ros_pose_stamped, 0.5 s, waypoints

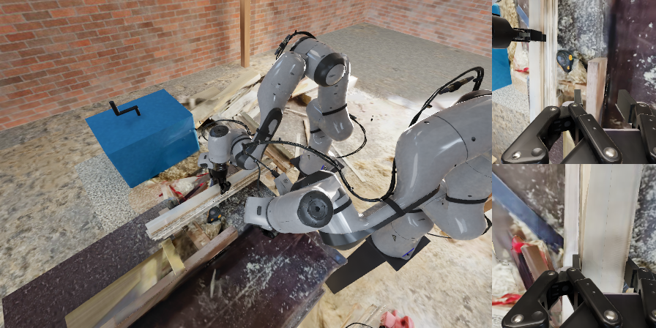R 539 -324 99, 10 1 -99, -17 98 -1, 54. L 545 -27 305, 8 -49 -87, -15 85 -50, 49. Camera 736 248 967, -34 -56 -76, -86 51 0
right_pose: {position: {x: 0.5387, y: -0.3245, z: 0.0991}, orientation: {x: -0.087, y: 0.995, z: 0.000, w: 0.052}}
right_gripper: {position: 0.0537}
left_pose: {position: {x: 0.5452, y: -0.0270, z: 0.3048}, orientation: {x: -0.083, y: 0.963, z: -0.257, w: 0.021}}
left_gripper: {position: 0.0493}

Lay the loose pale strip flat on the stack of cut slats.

right_pose: {position: {x: 0.5465, y: -0.3290, z: 0.0806}, orientation: {x: -0.096, y: 0.994, z: 0.005, w: 0.052}}
right_gripper: {position: 0.0144}
left_pose: {position: {x: 0.5448, y: -0.0272, z: 0.3046}, orientation: {x: -0.083, y: 0.963, z: -0.257, w: 0.021}}
left_gripper: {position: 0.0485}
